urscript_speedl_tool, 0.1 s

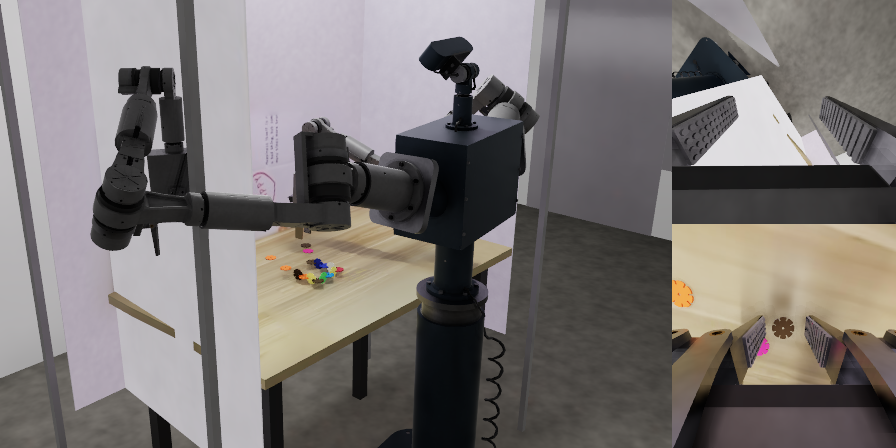R -100 796 2111, -7 100 4, 45 0 89, 43. L -294 529 1296, 0 100 1, -97 0 -22, 81. Camera 840, 0 34 94, 100 0 0

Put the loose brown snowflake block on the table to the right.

speedl(in_tool([0.005, -0.008, 0.012, 0.00, 0.00, 0.00]), a=5) # right
rq_move(114) # right
speedl(in_tool([0.000, 0.000, 0.000, 0.00, 0.00, 0.00]), a=5) # left
rq_move(0) # left
